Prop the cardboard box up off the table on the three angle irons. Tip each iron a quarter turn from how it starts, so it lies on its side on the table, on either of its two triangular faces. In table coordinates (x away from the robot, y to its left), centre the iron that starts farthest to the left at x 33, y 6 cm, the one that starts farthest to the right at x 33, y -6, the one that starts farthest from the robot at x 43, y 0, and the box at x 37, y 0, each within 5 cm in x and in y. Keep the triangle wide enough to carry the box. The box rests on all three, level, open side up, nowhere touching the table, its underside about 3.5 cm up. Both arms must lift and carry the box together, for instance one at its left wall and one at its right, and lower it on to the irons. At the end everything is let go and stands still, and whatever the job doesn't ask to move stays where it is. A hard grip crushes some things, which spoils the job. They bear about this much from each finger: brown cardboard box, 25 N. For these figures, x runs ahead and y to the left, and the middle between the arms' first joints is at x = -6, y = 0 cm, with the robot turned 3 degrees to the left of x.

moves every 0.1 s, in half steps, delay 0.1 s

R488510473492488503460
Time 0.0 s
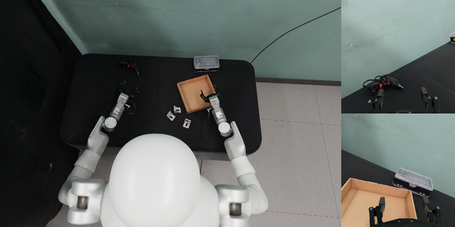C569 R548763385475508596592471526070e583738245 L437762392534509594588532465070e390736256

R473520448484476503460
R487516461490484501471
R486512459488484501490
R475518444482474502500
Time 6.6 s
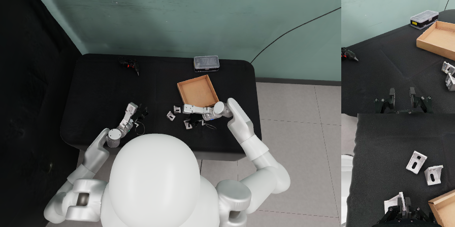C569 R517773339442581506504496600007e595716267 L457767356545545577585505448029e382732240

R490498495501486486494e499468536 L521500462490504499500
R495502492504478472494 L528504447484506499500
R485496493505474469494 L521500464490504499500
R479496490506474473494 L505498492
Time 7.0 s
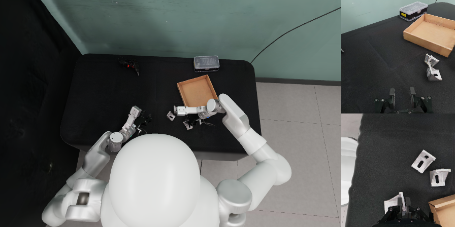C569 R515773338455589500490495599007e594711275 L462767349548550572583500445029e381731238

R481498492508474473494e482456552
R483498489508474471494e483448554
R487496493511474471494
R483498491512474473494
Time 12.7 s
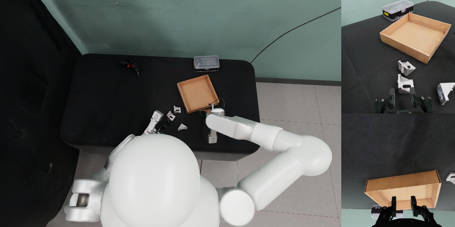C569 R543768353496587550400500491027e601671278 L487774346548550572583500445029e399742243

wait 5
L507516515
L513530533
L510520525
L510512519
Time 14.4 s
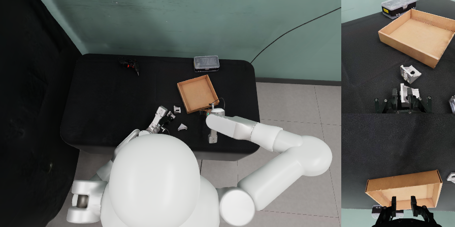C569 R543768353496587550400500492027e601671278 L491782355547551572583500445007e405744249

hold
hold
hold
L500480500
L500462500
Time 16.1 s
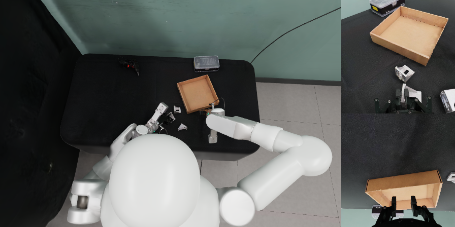C569 R543768353496587550400500492027e601671278 L491776353554560559574500432007e400741257

L496486496490530519494
L496488498490530519494
Re504510496 L494492497490530519494
Re504510496 L492492501492530521494
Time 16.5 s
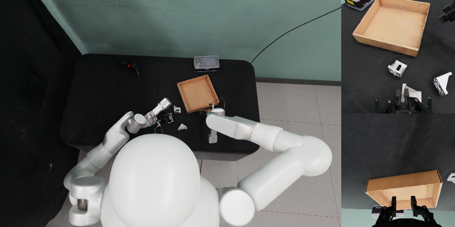C569 R543768353496587550400500491027e601671278 L491774350557572539556501417007e395733271

L490496499494530523494
L490496499494530523494
L490498499494530523494
L490496501496528524494
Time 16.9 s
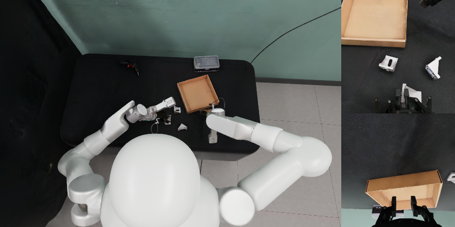C569 R543768353496587550400500492027e601672277 L490774348553582522535502406007e392722286

L490496499498528524494e502430566
L494496497500530524494e508428564
L490496499500532524494
L494496499500532524494
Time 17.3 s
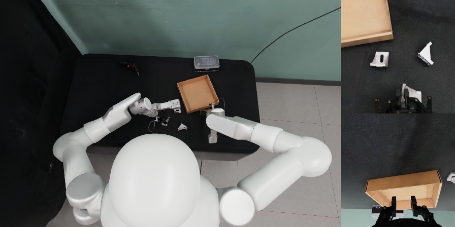C569 R543768353496587550400500492027e602672277 L488774346541591509513504401007e394710298

L494498499504530524494
L496498496504530524494
L493498495504530524494
L496496496506530524494
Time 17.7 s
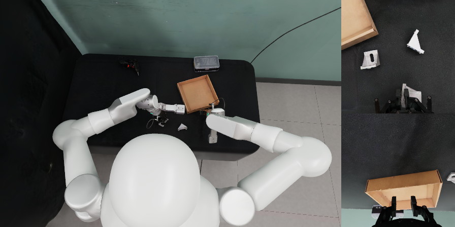C569 R543768353496587550400500492027e602672277 L486774344526596503490506401007e399699306

L495498494508530523494
L495500494508532521494
L493500495510532521494
L494500497512530523494
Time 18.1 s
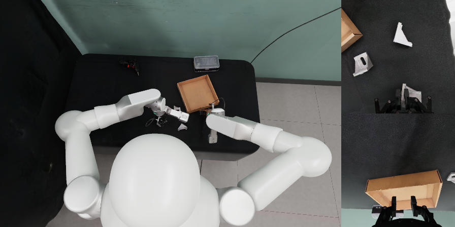C569 R543768353496587550400500492027e602672277 L485774343512599504467508406007e406691311

L495500492512530521494e536446521
L497500490512532521494e536444519
L492498497516532521494
L495500492516532519494
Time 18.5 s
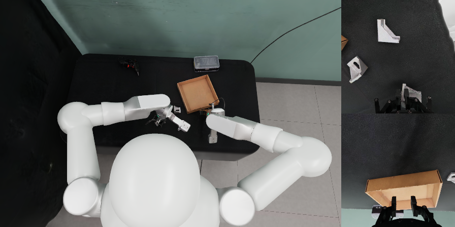C569 R543768353496587550400500492027e602672277 L484774341499599512446510416007e412682314

L495504490516530519494
L495504492518530519494e537460507
L495506492518532517494e537460507
L494504497520532516494
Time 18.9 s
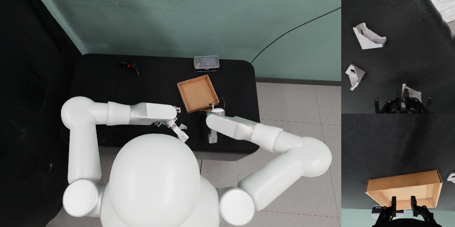C569 R543768353496587550400500492027e602672277 L483775339491596525428511432007e418676315

L496510496519532514494
L498514496521530514494
L496524496521530512494
L498532496521532512494
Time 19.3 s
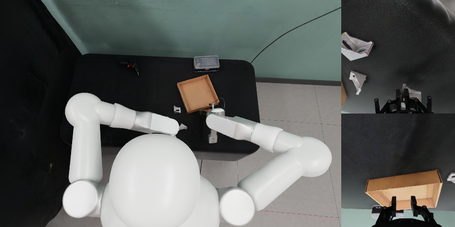C569 R543768353496587550400500492027e602672277 L483778339490590542413513452007e424674316

L495536494515522509494
L497540492508514505494
L498532498504506504494e498538500
L498524500e490540499
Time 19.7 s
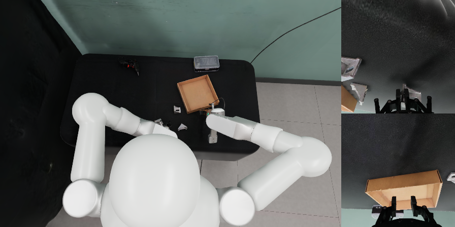C569 R543768353496587550400500492027e602672277 L482785339492586551408513464007e428677316

L498514498500500500516
L498504500500500500516
L498500502500500500513
hold
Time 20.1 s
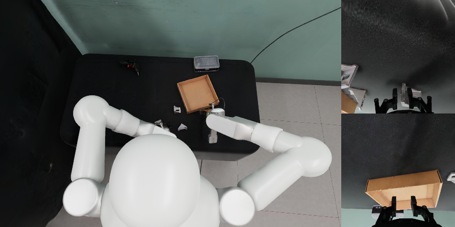C569 R543768353496587550400500492027e602672277 L482787338492586551408513463021e427680316

hold
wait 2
L499474490
L498446480498498500500
L485434491494490497500
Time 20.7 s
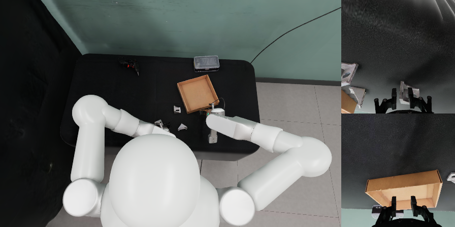C569 R543768353496587550400500492027e602672277 L482782336491587549408512463021e424677316

L470434505487484493500
L471448509490486495500
L464462523487482493512
L450472530479478492512
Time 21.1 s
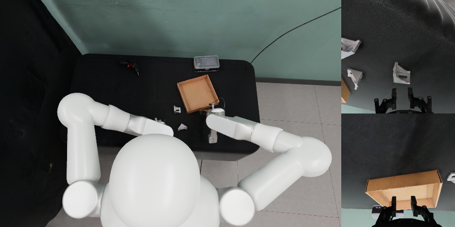C569 R543768353496587550400500492027e602672277 L476772336490592539413511452025e414670314

L444476543481472490508e432478480
L447480541481472488500e444480481
R470506503502500500500 L453486536483476489500
R442514505504500500500 L459490534487478489500
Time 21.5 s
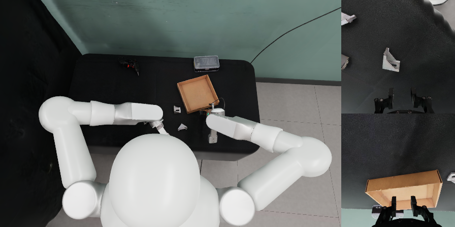C569 R542768353497586551400500493027e600673279 L465769343492597523424509436033e403668311

R436516502 L470494523489482491500
R436516504502498502500 L472496519489484491500
R430516506506498501500e463526541 L472498519489484491500
R422518503e458530544 L466498523489482491500e479494488
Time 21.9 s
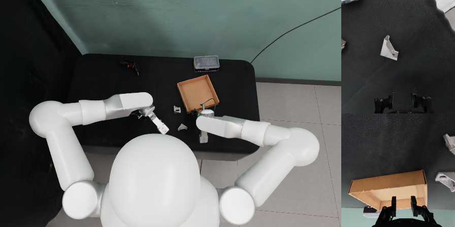C569 R529771355496584554400500492027e594676287 L460768347497599514432508427033e396668308

R446514499 L477498516493488493500e489488493
R444510501504498502500 L472498521495488494500
R436510506 L468500521491484493500
R426510502504498502500 L464502523489482491500
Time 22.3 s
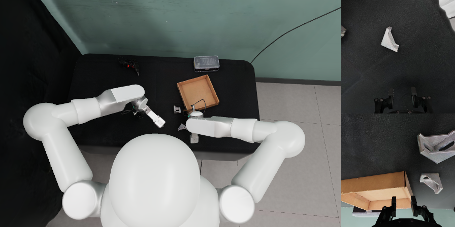C569 R517773355496583555400500492027e586680293 L454768350502600508440507420033e392668306

R444506503 L475502516493488493500
R454508500 L477502514495490494500
R462506501502500500500 L479502512493492493500
R464504501 L479502514495492494500
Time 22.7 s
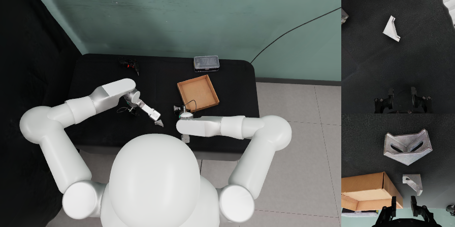C569 R508774356495582557400500492027e579683298 L450768353507600503446506416033e389669304

R470504501 L483502512498492496500e498492498
R476504500 L489502507498494496500e500490500
R480504500502500500500 L485500511498496498500
R480502500 L489500509498496498500
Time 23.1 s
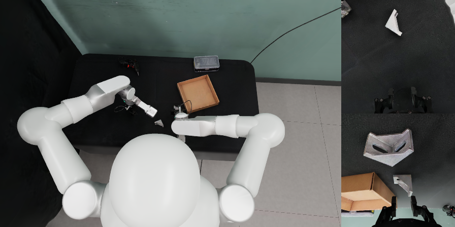C569 R504775357496581558400500492027e575684300 L448768355510599501450506414033e388669304

R480502500 L487502507498494498500
R482502500 L488504505498494498500
R484502499 L490502505
R490502499 L496500502
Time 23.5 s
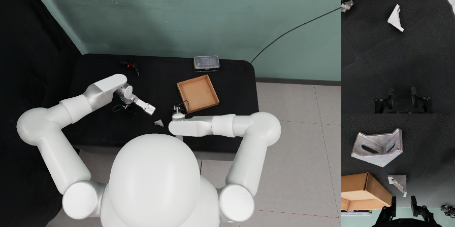C569 R501776357496581558400501492027e573685301 L445768356511599501453506412033e388669303

R494500499
hold
hold
hold
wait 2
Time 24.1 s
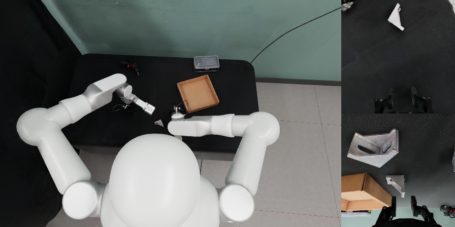C569 R500776357496581558400500492027e572685302 L445768356511599501453506412033e388669303

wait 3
R501512512502498502500
R500524522
R503522514
R501516508
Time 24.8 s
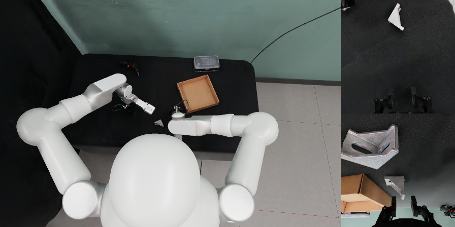C569 R500778360494580559400499491027e571687302 L445768356511599500453506412033e388669303

R499518510
R501518508
R500514504
R500508502500500498473
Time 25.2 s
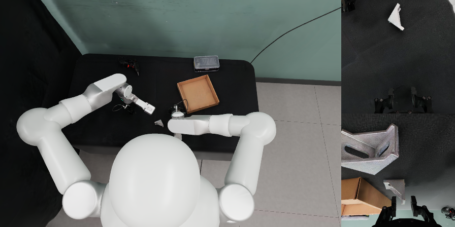C569 R500781362494580559400499491027e570688302 L445768356511599500453506412033e388669303

R500504500500500498473
R500502498500500500485
R502502498500500500495
R502502500500500500495
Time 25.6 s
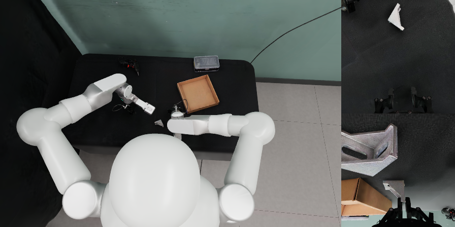C569 R500781362495580559400500492006e570688302 L445768356511599500453506412033e388669303

R502502500500500500495
R502484498
R502466498
R500470504
R499486506
R500496502
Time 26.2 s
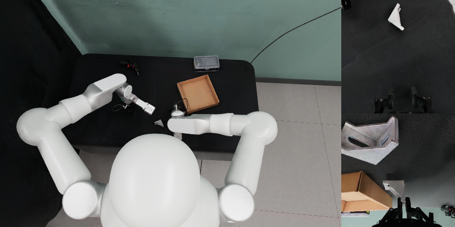C569 R500777361495580559400500491006e571686302 L445768356511599500453506412033e388669303

R500496502
R500496502
R500496502
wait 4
R500492500492514499495 L502500504493488489500
R502486500484528499495 L505500510488476479500
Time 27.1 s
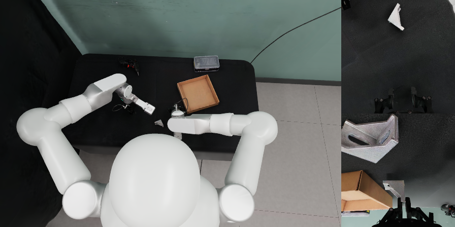C569 R501777361499582557400501497006e569686303 L446768356515599498456505410033e387670303

R490482503484532501495 L499502514488470479500
R492488503484532503495 L503502512490470479500
R492492501484532505495 L503502514492470477500
R496492500484534503495e463482513 L501502512494470476500
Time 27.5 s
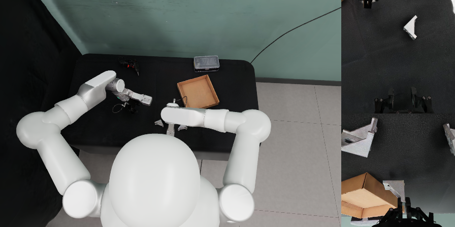C569 R501774361510589545402500521006e564686305 L447768358532595496477503403033e384675301

R494494501482532506495e461476513 L501504512496470476500
R497490508486530505495 L501502510496470476500
R501494506486534505495 L499502510496470474500
R496498500485534507495 L501502510498470474500
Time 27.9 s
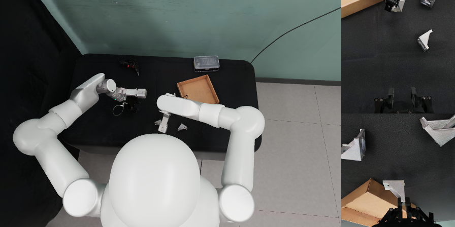C569 R501773361515594530410500544006e558684306 L448768361550587502500502400033e378679296

R496500500485534509495e474484506 L501504510500470476500
R496502500487534511495e474476506 L503502508500472476500
R501494508491532509495 L505502508502472476500
R500498504489532511495 L505504510502472476500
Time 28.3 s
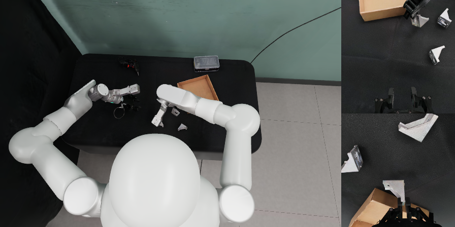C569 R501772360513598516424500565006e554682307 L449768364563576516523501403033e373683291

R496500502489534513495 L502504502501484486500
R496502500489534513495e490492503 L500504496
R498502498489534513495e494486503 L504498498
R505498508493534511495
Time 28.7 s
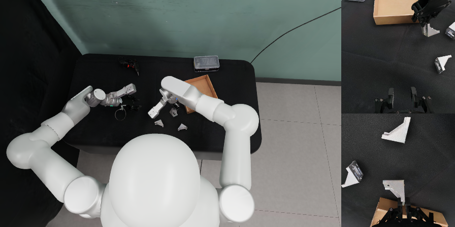C569 R500772360506600504443500582006e554683307 L449768365566572521530500405033e371685288

R500500504491534515495
R500502502491534517495
R502502502493534517495e520498496
R502504502495534516495e524496496
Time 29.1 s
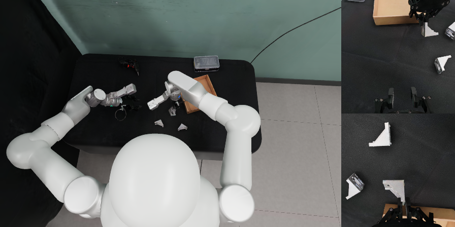C569 R499772359493600497466500594006e557684307 L449768365566572521530500404033e371685288

R507500505497534514495
R502502502495534516495
R500504500498534518495
R500504500500534518495
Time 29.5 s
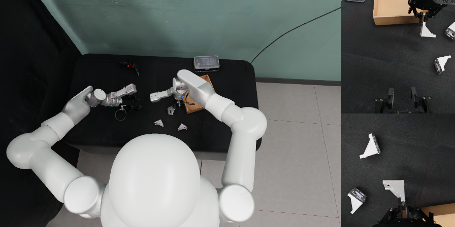C569 R499772361481598499490499600006e563686305 L449768365566572521530500404033e371685288

R502504498500534518495
R502504498500534518495
R502506496500532518495
R500506496502532518495
